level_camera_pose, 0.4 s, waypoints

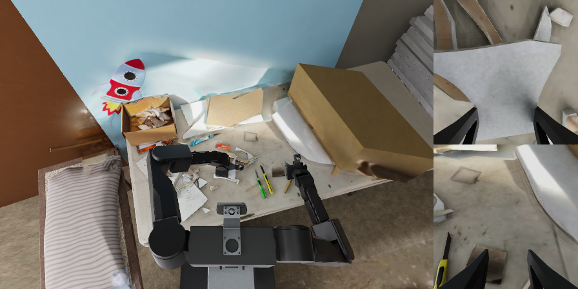R 355 1247 554, -17 58 80, 98 0 20, 41. L 5 1305 543, 1 99 12, -12 12 -99, 55. Camera 1355, -2 88 48, 100 2 0
R589812388483558580598500520041 L501826386501599512488512401055

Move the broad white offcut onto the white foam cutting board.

R589812388483558580598500521042 L472818362501600505449505414044
